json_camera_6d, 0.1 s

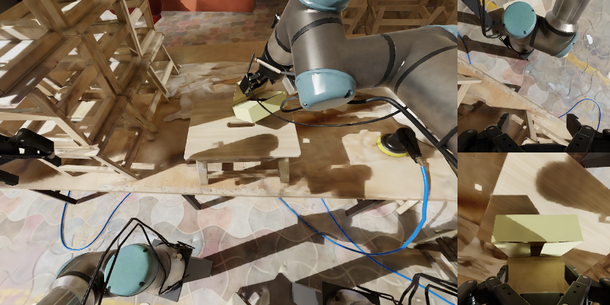R 91 -197 551, -15 10 98, -87 46 -18, 87. L -435 44 417, 8 50 86, -88 44 -17, 88. Camera 750, -10 -53 -84
{"right": {"position": [0.091, -0.197, 0.551], "rotation": [0.470, 0.882, -0.022, -0.870, 0.459, -0.182], "gripper": 0.087}, "left": {"position": [-0.435, 0.044, 0.417], "rotation": [0.464, 0.749, -0.473, -0.882, 0.440, -0.169], "gripper": 0.088}}

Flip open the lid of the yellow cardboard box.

{"right": {"position": [0.067, -0.225, 0.579], "rotation": [0.477, 0.876, -0.075, -0.868, 0.457, -0.196], "gripper": 0.088}, "left": {"position": [-0.435, 0.044, 0.417], "rotation": [0.465, 0.748, -0.473, -0.882, 0.440, -0.169], "gripper": 0.088}}
